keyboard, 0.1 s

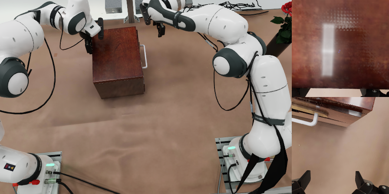R 58 914 854, -3 100 5, -31 -5 95, 88. L -326 931 750, -5 100 1, 13 1 -99, 88. Camera 1102, -1 91 42, 100 1 0

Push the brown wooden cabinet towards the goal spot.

L> d11 f1 w4 e2
